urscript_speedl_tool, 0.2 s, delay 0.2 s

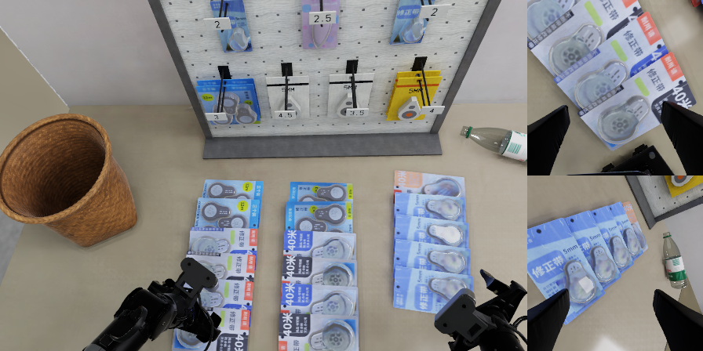R 302 793 166, 6 64 76, 56 -65 51, 84. L -229 828 158, 9 97 23, 81 6 -58, 90. Camera 927, -9 87 48, 99 11 0

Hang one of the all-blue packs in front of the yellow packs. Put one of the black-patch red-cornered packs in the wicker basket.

speedl(in_tool([-0.006, -0.013, 0.030, 0.18, -0.04, -0.63]), a=5) # right
rq_move(44) # right
speedl(in_tool([-0.006, 0.020, -0.023, 0.29, -0.03, 1.26]), a=5) # left
rq_move(29) # left
